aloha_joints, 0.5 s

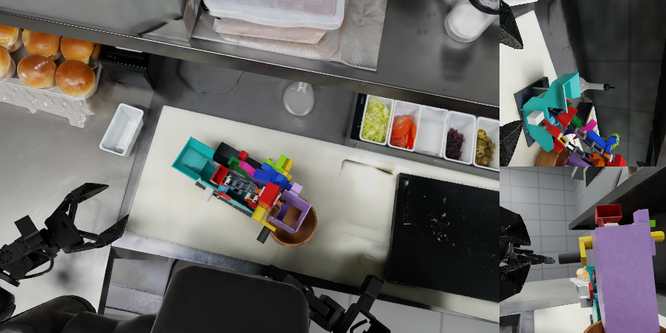R joints 20 -75 56 -127 -109 -5 41, 156 -57 216, 41 91 0, -4 2 -100, 21. L joints 75 53 17 -108 41 -41 -26, 234 312 180, 74 -62 -26, -63 -78 5, 85. Camera 153 -9 1110, 23 6 -97, 23 -97 0
[1.317, 0.928, 0.301, -1.882, 0.723, -0.711, -0.448, 0.90, 0.342, -1.312, 0.980, -2.221, -1.903, -0.089, 0.708, 0.22]

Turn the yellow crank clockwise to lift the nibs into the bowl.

[1.317, 0.928, 0.301, -1.882, 0.723, -0.711, -0.448, 0.90, 0.257, -1.231, 0.955, -2.154, -1.937, -0.070, 0.658, 0.23]
